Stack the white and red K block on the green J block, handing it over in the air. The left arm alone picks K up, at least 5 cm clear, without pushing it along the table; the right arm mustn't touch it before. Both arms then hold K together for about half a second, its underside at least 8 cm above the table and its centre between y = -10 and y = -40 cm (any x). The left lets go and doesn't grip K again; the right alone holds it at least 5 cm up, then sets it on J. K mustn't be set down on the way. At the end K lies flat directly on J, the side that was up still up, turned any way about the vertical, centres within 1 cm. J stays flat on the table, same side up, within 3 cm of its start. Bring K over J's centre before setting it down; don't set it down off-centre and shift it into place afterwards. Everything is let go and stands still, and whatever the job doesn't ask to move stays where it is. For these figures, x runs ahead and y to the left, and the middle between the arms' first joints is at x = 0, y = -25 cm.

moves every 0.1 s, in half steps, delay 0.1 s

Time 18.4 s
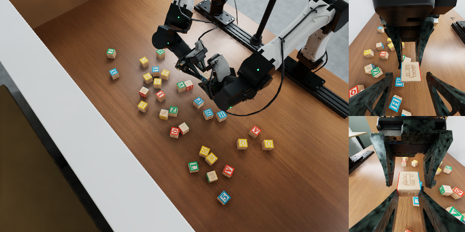C562 R524665376565533432428500431030 L525665375446557561574498567066

R467512535506510501490 L513486487
R450508553506514501490 L518476478498502500505
R435496562500518504490 L519466466496500504505
R435486564497518506490 L514458459493502509500
R437486562496520504490 L517460460493502511500
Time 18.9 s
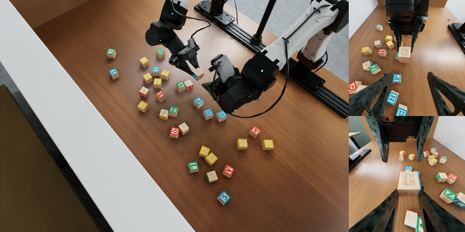C562 R514667385558536427421504438030 L530663372448558563573493568071

R439490562496522504490 L515458461493502511500
R439494562498522502490 L515460463493502511500
R437494560498524502490 L515458463493502511505
R435494556498526502490 L515460463495504509505
R437496554498528502490 L515462463495504509500
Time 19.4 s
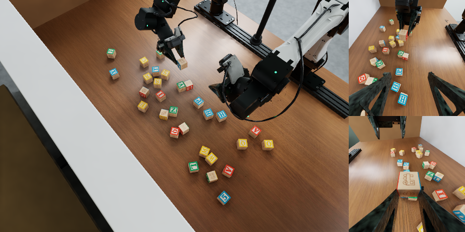C562 R500667397545536418412502453030 L535656367447558562573493568075

R435498554498530500490 L515462463493502511500
R435504556502532498490 L519460462493502511500
R439506554504532496490 L517460464495502509500
R438508552504534496490 L511466469493502509505
R437510554504534496490 L508474473493502509505
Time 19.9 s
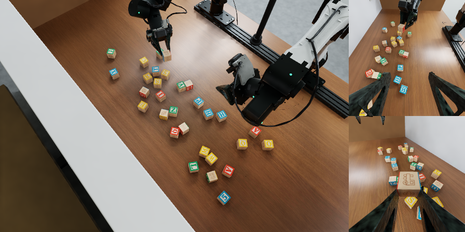C562 R486668407527535410404499471030 L539650361447557562573495568078

R439512554503534494490 L508478479495502507500
R437516554503534494490 L506484481497502506500
R435518554503536494490 L503490486496502504500
R437520554503534494490 L499492488496502504500
R437526554505536490490 L499492490
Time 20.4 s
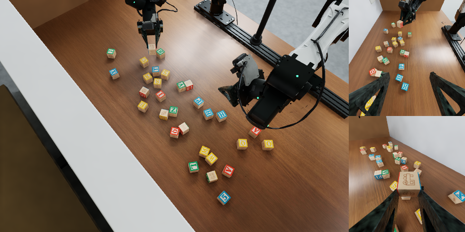C562 R471669417506534406400497493030 L540648359447557563574496567080

R437532556505536490490 L499490492
R439540554505536488490 L499492492
R441548553505534486490 L499494492
R448552549507532483490 L500496496
R456546544505528484490
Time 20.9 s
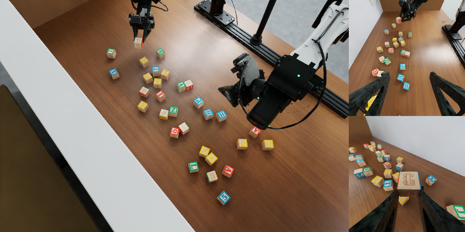C562 R458671426487534407401496513030 L540647358446557562575498567080

R463540537505526486490
R471538531503522488490
R476536528503518488490
R482538526503516488490
R484534524503514490490
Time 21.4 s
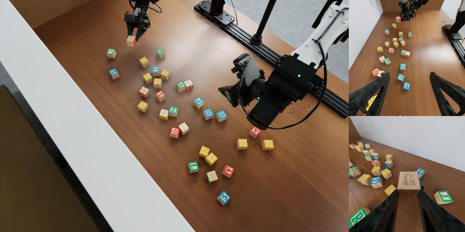C562 R451674431477534409403498523030 L540647358446557562575498567080

R486532519503514490490
R486532519503514490490
R486532521503514490490
R488530521503512490490
R491528517503510490490
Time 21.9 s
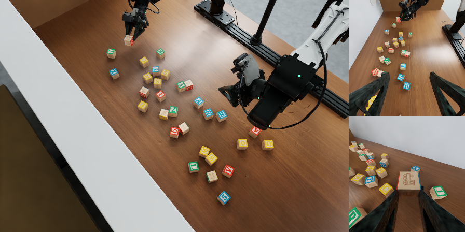C562 R448675433473534410404498528030 L540647358446557562575498567080

R495526512503508492490
R497524510503506492490
R499524510503506492490
R499524508503506494490
R499524508503506494490
R499520508501506494490
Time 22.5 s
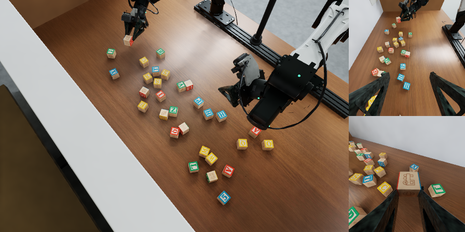C562 R448676434472535411405499530030 L540647358446557562575498567080

R501514506502504496490
R502508504
hold
hold
hold
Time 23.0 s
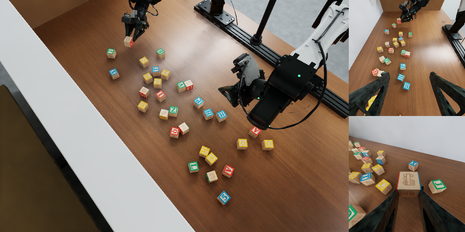C562 R448678434471537412405501532030 L540647358446557562575498567080

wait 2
R482498500500502500490
R466498499
R436496498500508500490
R411490498498510504490
R423486497498510504490
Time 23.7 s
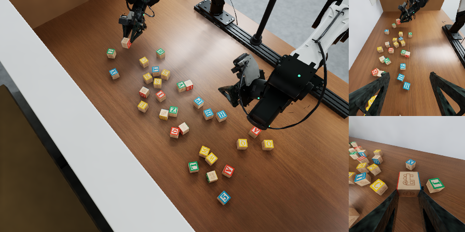C562 R441680434469537412406502534030 L540647358446557562575498567080

R426496499500510502490
R430500498500510500490
R427502496500508502490
R450498498500506502490
R462502497
